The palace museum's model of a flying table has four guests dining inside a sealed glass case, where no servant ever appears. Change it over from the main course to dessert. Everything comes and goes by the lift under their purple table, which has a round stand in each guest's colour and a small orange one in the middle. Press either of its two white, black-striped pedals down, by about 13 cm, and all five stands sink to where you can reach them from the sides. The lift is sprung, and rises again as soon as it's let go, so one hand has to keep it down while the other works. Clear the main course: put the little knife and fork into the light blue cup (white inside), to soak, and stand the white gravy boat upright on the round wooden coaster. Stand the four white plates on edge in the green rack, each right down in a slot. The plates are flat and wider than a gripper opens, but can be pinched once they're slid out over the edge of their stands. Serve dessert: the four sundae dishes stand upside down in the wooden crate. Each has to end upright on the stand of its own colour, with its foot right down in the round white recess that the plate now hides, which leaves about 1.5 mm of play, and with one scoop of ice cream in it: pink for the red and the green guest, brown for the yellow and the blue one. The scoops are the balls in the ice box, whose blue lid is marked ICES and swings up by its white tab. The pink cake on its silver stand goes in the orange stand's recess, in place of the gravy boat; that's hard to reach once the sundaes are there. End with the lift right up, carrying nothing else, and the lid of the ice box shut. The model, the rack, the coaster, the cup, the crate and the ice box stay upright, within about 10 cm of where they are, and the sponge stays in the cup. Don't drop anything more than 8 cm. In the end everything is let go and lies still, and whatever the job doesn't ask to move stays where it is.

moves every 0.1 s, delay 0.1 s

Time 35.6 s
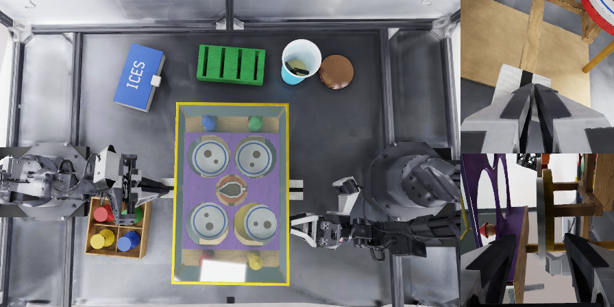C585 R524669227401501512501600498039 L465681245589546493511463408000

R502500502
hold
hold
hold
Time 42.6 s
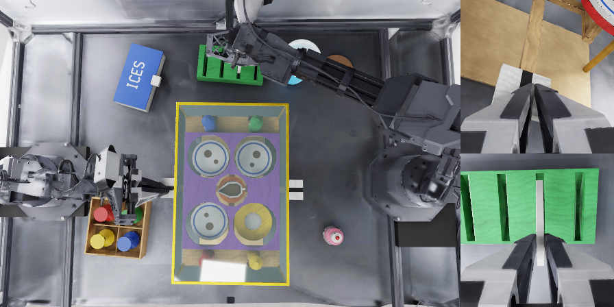C585 R507683327498596529599505490006 L465682245588546493511463408000

R500513502500500498495
R501515501
R502518500498500497495
R502521500498500496495
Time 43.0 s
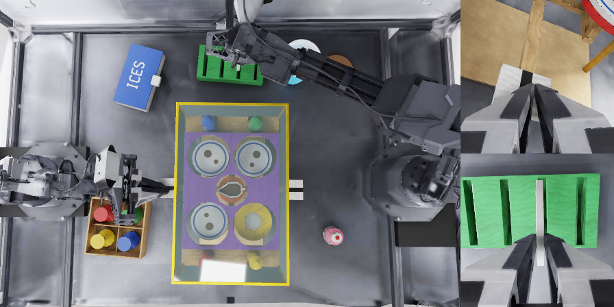C585 R506683328498595531599505490006 L465682245588546493511463408000

R502521500498500496495
R502521499498500496495
R503521499498500496495
R502519500498500496495
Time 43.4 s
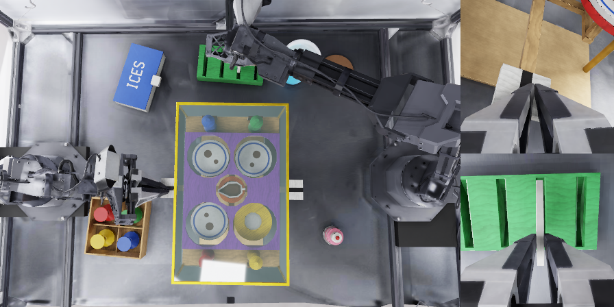C585 R507685328500595530599504490006 L465682245588546493511463408000

R501520500498500497495
R501521500498499497495
R501519501498499497495
R501519501498500497495
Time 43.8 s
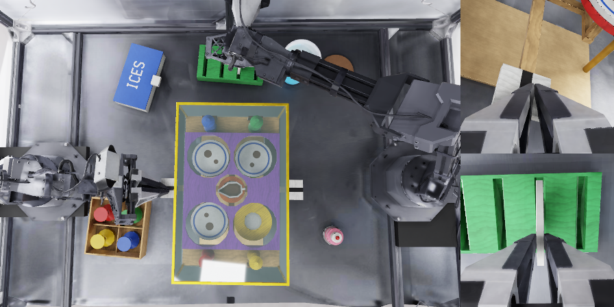C585 R506688328501596529599502490006 L465682245588546493511463408000

R500520501
R500517500
R501514501
R501512501
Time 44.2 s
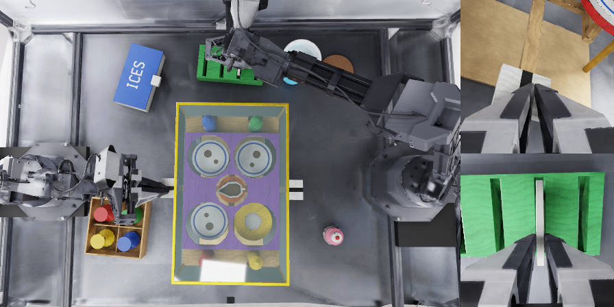C585 R506690328502596528599501490006 L465682245588546493511463408000

R501512501
R501512501
R501509500
R501505500
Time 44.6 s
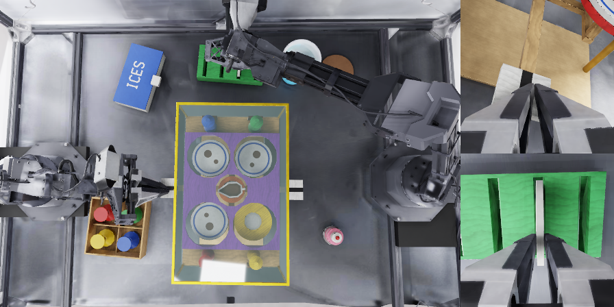C585 R506693328503596528600500490006 L465682245588546493511463408000

hold
hold
hold
hold
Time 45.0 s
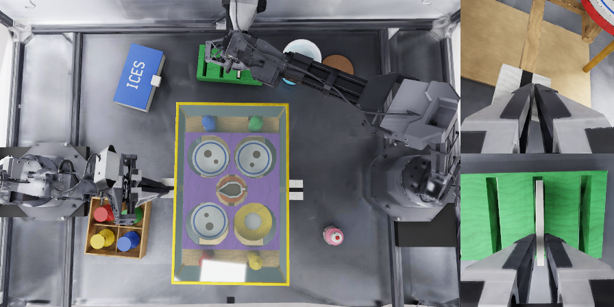C585 R506693328503596527600500490006 L465682245588546493511463408000

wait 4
R500500500500499500515 L500511501500500502500
R500500500500499500515 L500521500500500503500
R500500500500500500512 L499526501500499504500
L498526501500499504500
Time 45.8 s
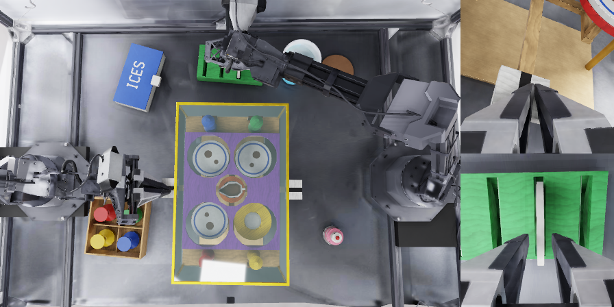C585 R506693328503596527600500490019 L465685245588547492511464408000

R500488496 L498517501
R500475492500500501500 L498509501
R497470487500500515518 L497505501
R492465482500500529518 L497503501
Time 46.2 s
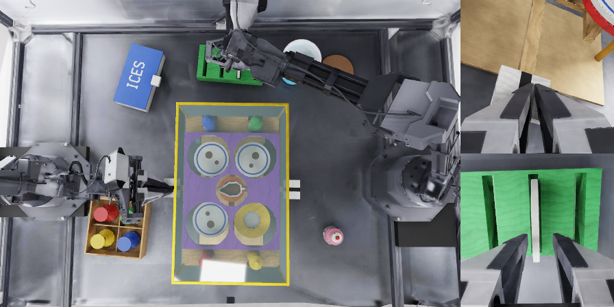C585 R507691327502596526599501490024 L465690245587549493513464408000

R493473479501503538510 L498503501
R497483479500507541500 L498503501
R503489479501510542500 L499502501
R507491478501512543500
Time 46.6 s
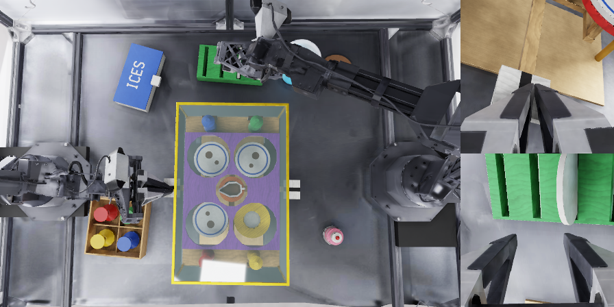C585 R504684320462588529589543486038 L465690245587549493513464408000

R515491476502513543500 L499501501
R522492476502513542500
R531492471503509541500
R537492466504506539500
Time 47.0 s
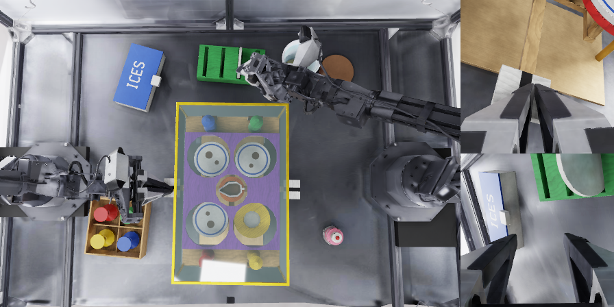C585 R509681313429558541552582476038 L465690245587549493513464408000

R541491454505498535500
R544492444506492532500
R541495435506483525500
R539497429506478520500
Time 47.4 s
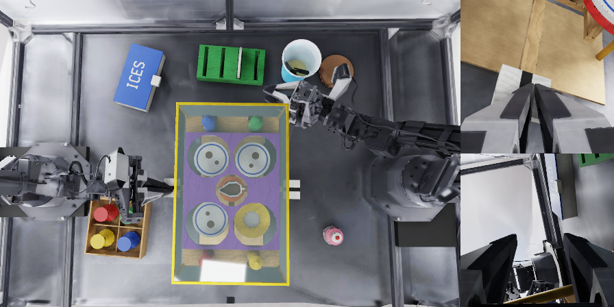C585 R522676299411519542513598483038 L465690245587549493513464408000

R535506425506472511500
R533510425506469507500
R520515437507473502500
R507518447506477500500
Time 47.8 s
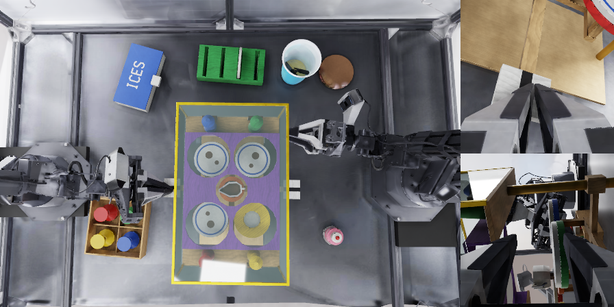C585 R531675274401500511499600496038 L465690245587550493513464408000

R493516465503486498500
R485513479500493497500
R488509491500498498500
R496508497
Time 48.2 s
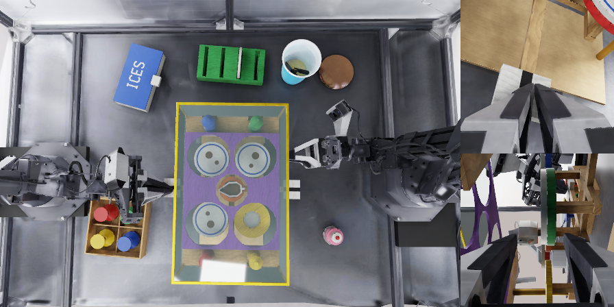C585 R527677264400499494499600501038 L465690245587550493513464408000

R502508499
R503507499
R503507499
R503507499
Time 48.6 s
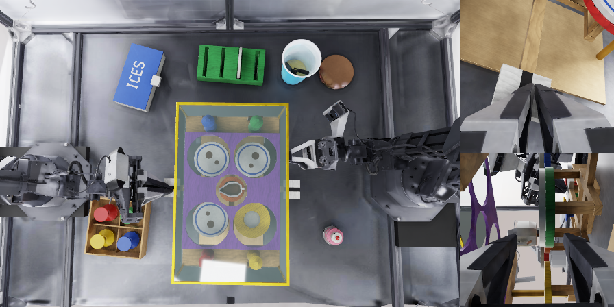C585 R526678263400499494499600500038 L465690245587550493513464408000

R503506499
R503504499
R503502498
R502502498
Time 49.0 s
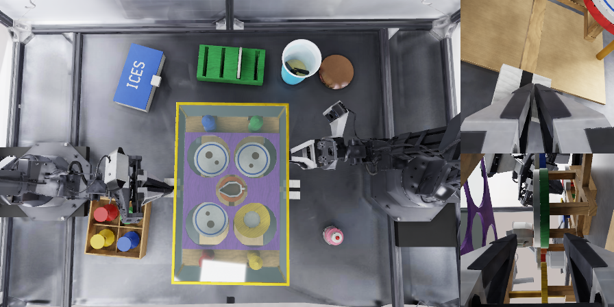C585 R527679263400500495500600500038 L465690245587550493513464408000

R501501499
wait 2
R493500500
R484499500
R477498499
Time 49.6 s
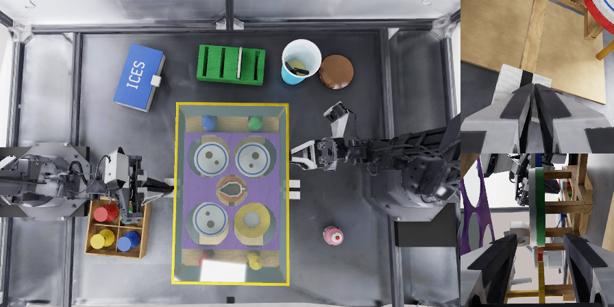C585 R526680263400502495502600500038 L465690245587550493513464408000

R472497500
R474497500
R476497501
R484503501
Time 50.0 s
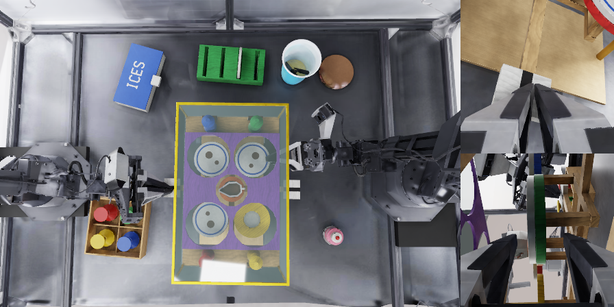C585 R519680263400502495502600500038 L465690245587550493513464408000

R491509501
R495511501
R497510501
R497507501
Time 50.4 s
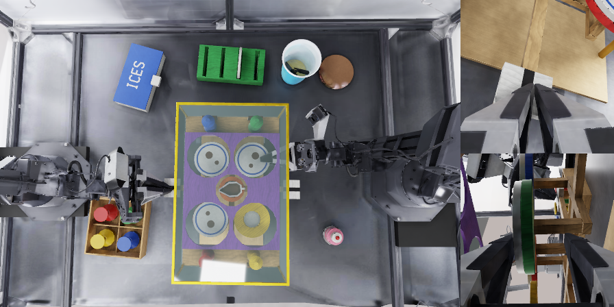C585 R517683263400501495501600500039 L464691245586550493514464408000

R497503502 L501499499
R502501502 L501499499
R507500502 L501499499
R511500503 L501499499
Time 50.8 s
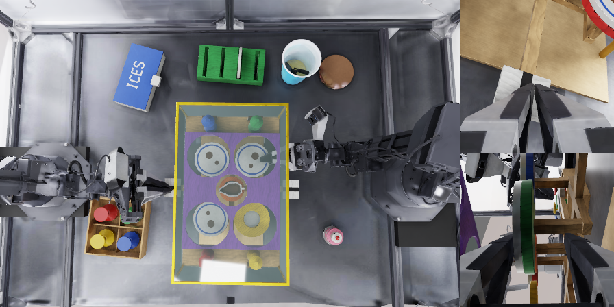C585 R517684263400500495500600500039 L464691246586550493514464408000

R515502503
R516502503 L501498499
R515502503
R510502503
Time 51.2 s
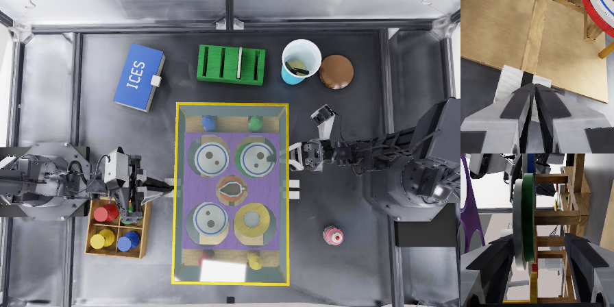C585 R521684263400500494500600500039 L464691246586550493514464408000

R505502502
R503494502
R504486502
R506481502
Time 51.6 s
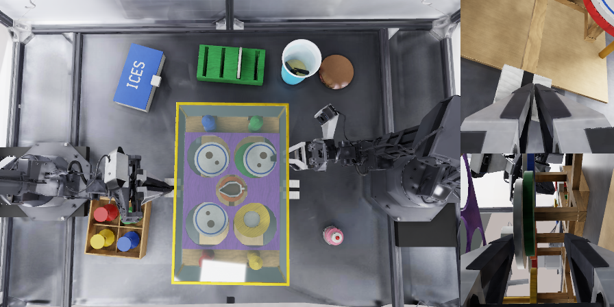C585 R523683263400500494500600500039 L464691246586550493514464408000

R507482502
R505488503
R502493503
R500496502
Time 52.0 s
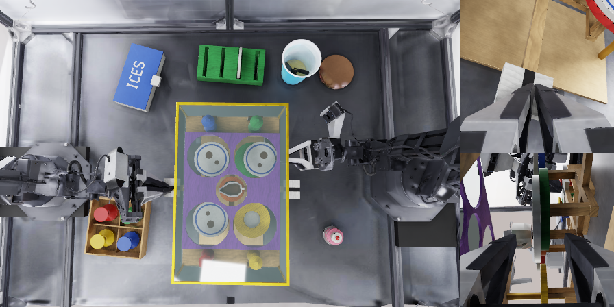C585 R525679263400501494501600500039 L464690246586550493514464408000

R500496502
R500496502
R500497502
hold
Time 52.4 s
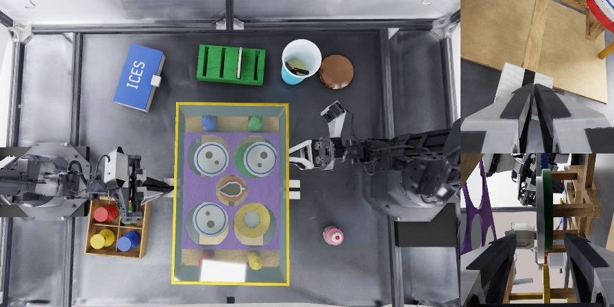C585 R525678263400501495501600500039 L464690246586550493514464408000

hold
hold
hold
R500500500500500500461
R500500500500500500461
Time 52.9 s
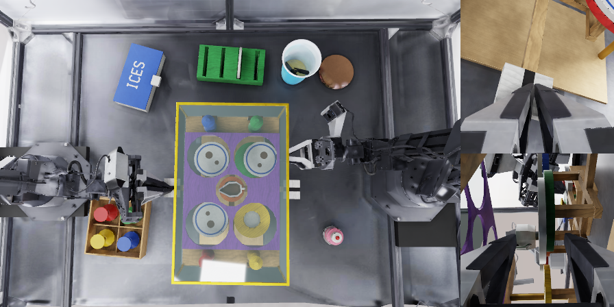C585 R525678263400501495501600500032 L464690246586550493514464408000

R500500500500500500476
R500500500500500500495
R500500500500500500495
R500500500500500500495
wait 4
R507497502
R514494504
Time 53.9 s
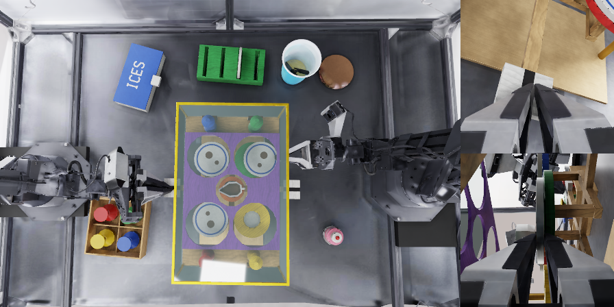C585 R525678263400501495501600500006 L464690246586550493514464408000

R531495511
R543497516
R545498528504503499495
R540498535509506498495
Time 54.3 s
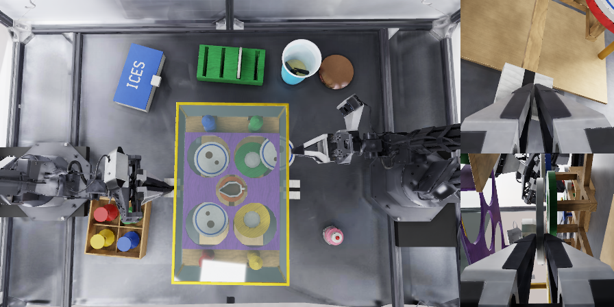C585 R536676268400501496501600501006 L464690246586550493514464408000

R515501547519511490495
R492504557527515483495
R472509559527514473495
R462512562523515467495
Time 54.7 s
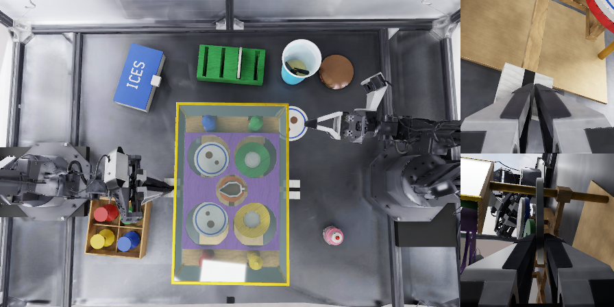C585 R541678286402516512518596522006 L464690246586550493514464408000

R462508558518515464495
R464503554513516464495
R470494549509517464496
R473488542505518464496
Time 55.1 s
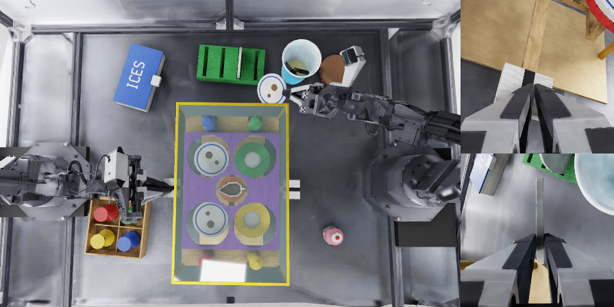C585 R531682305422552535562572531006 L464690246586550493514464408000

R477484535499519465496
R479482528495519466496
R480482522490517470496
R480483519487515474496
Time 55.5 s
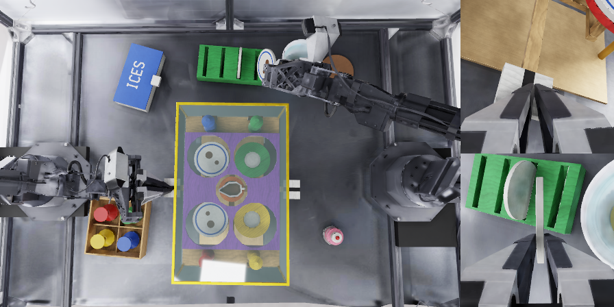C585 R525678318461579547592538512006 L464690246586550493514464408000

R479490522484513479496
R479496524483512483496
R485507520487508488496
R492516514491505492496
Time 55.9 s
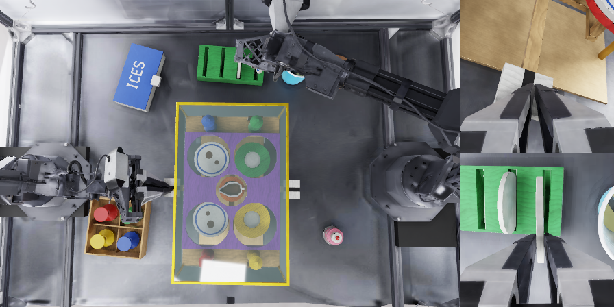C585 R519678324491594533599512493006 L464690246586550493514464408000

R494516507495502495496
R494512503498500497496
R494503502
R494497502
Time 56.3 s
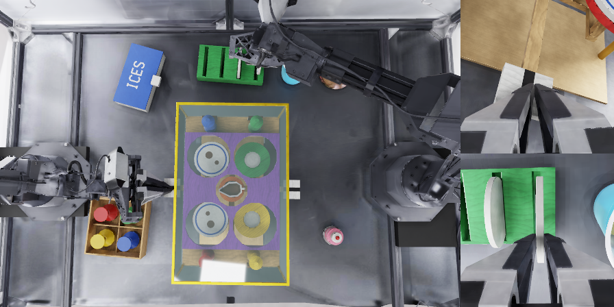C585 R519685326500597526599503490006 L464690246586550493514464408000

R494493502
R494492502
R496494502
R497496501
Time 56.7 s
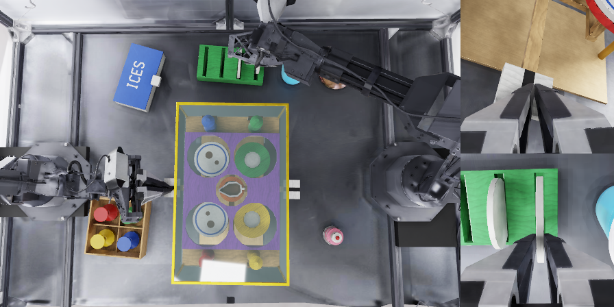C585 R518684327499596526599504490006 L464690246586550493514464408000

R498498500
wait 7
R500503500
R500506500
R500508500499500499496
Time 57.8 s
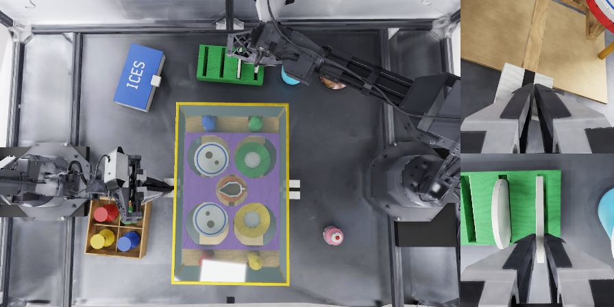C585 R517684327499596527599504490006 L464690246586550493514464408000

R501510499
R501508499
R501508499499500498496
R502509499
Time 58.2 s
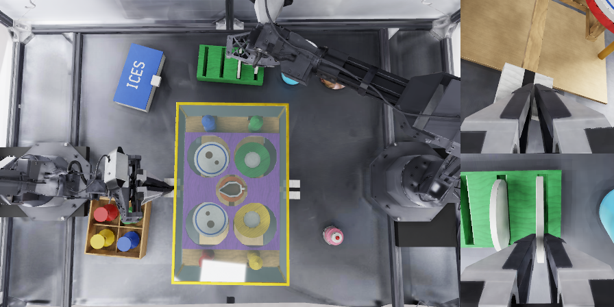C585 R517686327500597526599503490006 L464690246586550493514464408000

R501508499
R501507500499500499496
R501509500
R502508500499500499496
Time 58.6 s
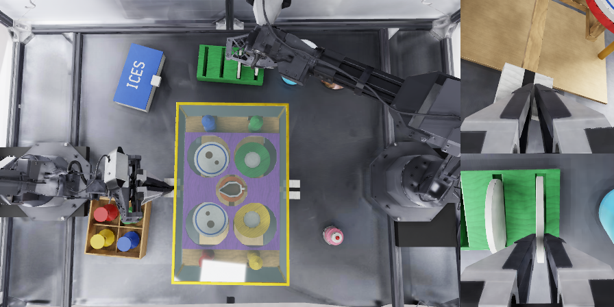C585 R518689327501597525600501491006 L464690246586550493514464408000

R501508500
R500509500
R500509500
R500509500
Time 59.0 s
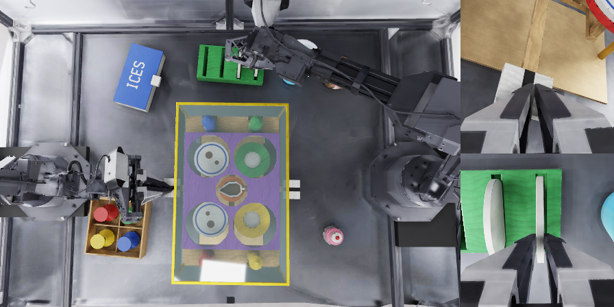C585 R517691327502597525600500491006 L464690246586550493514464408000

R500509500499500499496
R500507500
R500505500
hold
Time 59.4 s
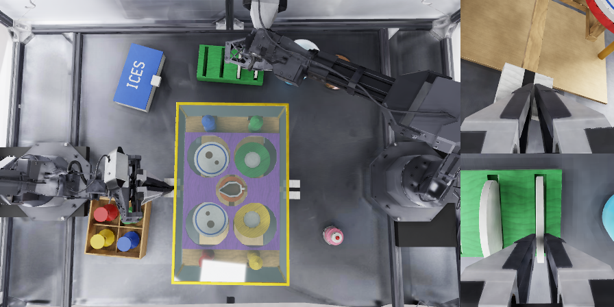C585 R517693327503597524600499491006 L464690246586550493514464408000

hold
hold
hold
R500500500500500501516 L500507500
R500500500500500501516 L500515500500500502500
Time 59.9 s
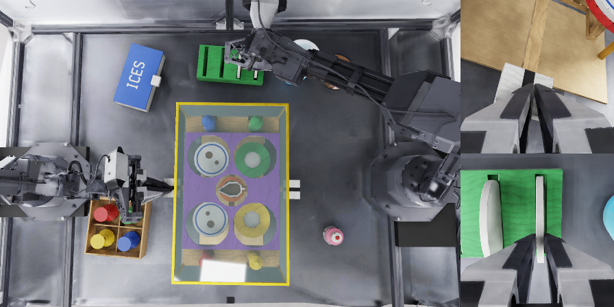C585 R517694327503597524600499491007 L465690246587550493514464408000

R501500500500500500512 L499513500
L498508499
R502486496 L498504499
R501472493500500501500 L498503500
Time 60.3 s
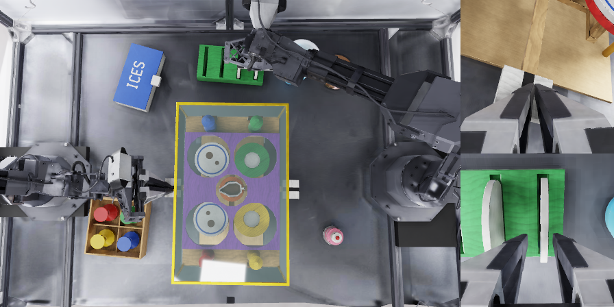C585 R517694327503597524600499491020 L465693245586550493514464408000

R504456486502493512535 L498503500
R504443481504486524535 L498503500
R515447477509482529521 L498503500
R526456479513482529500 L498502500
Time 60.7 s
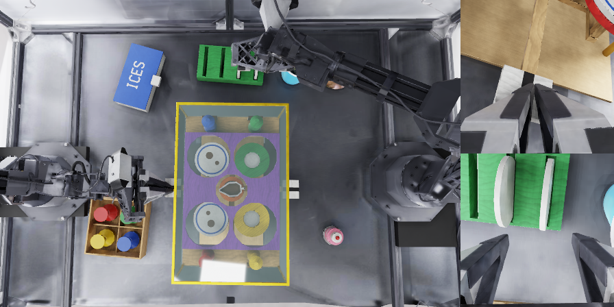C585 R518680321485595526599515504053 L465693245586550493514464408000

R533469476519482525500 L498501500
R536479472522482522500 L498501500
R532492462526478520500
R530500455528476519500
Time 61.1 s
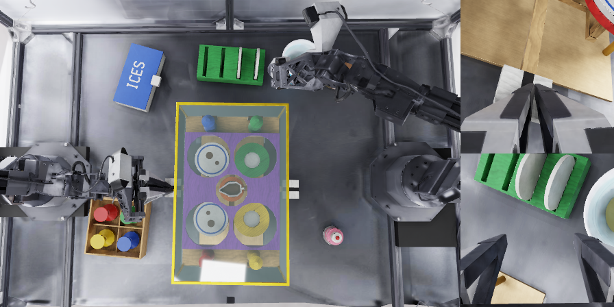C585 R529669312450578539586538534054 L465693245586551493514464408000

R520508441529472518500
R512513430530469518500
R503513422528467518500
R499512420524468518500
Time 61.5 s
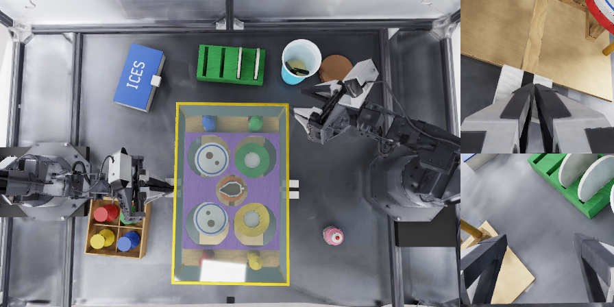C585 R535670292421547540558533575054 L465693245586551493514464408000

R494508419521471517500
R491506419519473516500
R486508422518477515500
R484510428517481514500
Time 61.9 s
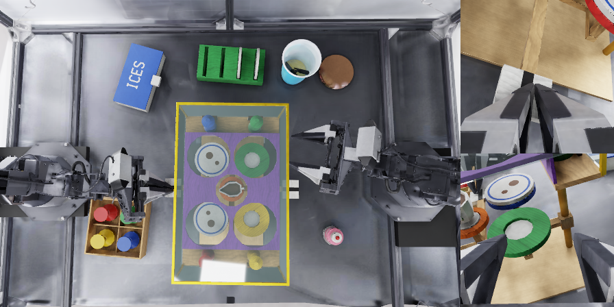C585 R531669263403518516519515597054 L465693245586551493514465407000

R476513448513488509500
R468514467509494505500
R466511488504499502500
R469510496
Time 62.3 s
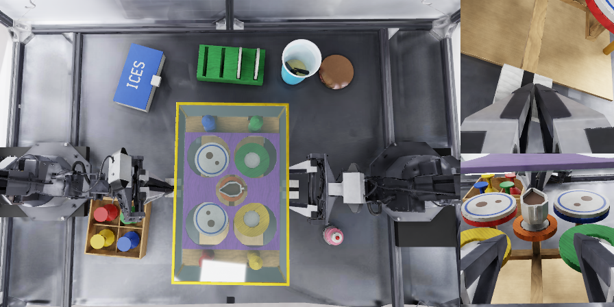C585 R521671246400505503503501600054 L465693245586551493514465407000

R482508500
R492507501
R498507502
R500506502
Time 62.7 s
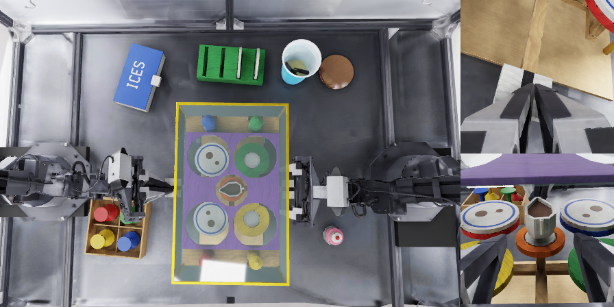C585 R515672245400504503503500600054 L465693245586551493514465408000

R500507502
R500506502
R500505503
R501503502
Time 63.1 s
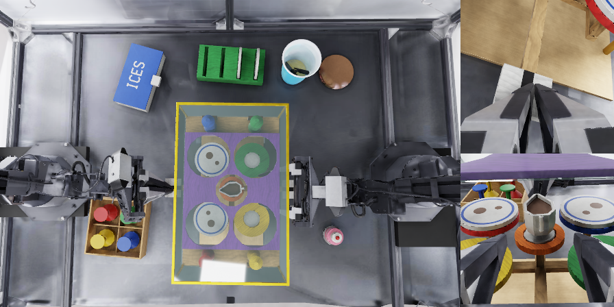C585 R515673245400505503503500600054 L465693245586551493514465408000

hold
hold
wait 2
R491500499
R483500498
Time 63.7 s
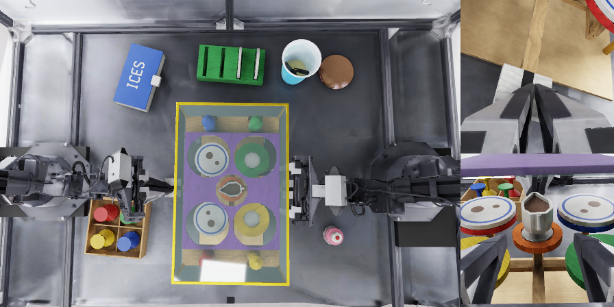C585 R515674246400505503503500600054 L465693245586551493514465408000

R475499498
R473498498
R474498499
R477499500
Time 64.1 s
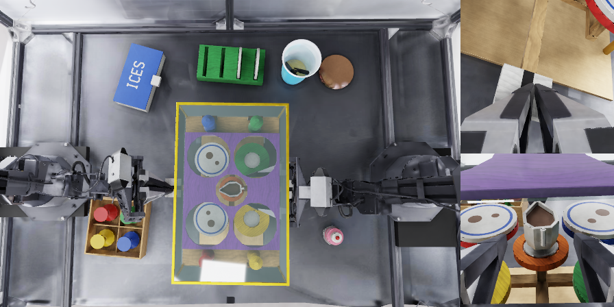C585 R507674245400506503503501600054 L465693245586551493514465408000

R480499500
R482499501
R488498500
R494498500
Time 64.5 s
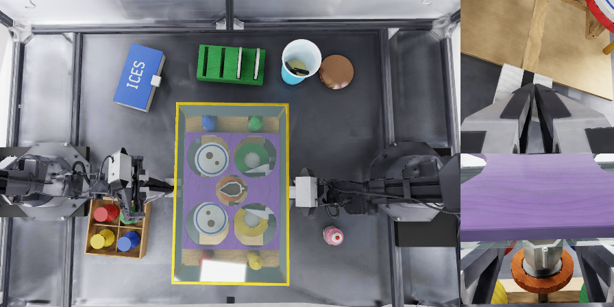C585 R501674245400506503503501600054 L465693245586551493514465408000

R497498500500500500492
R498497500500500500492
R498497500501500500484
R498497500501500501484
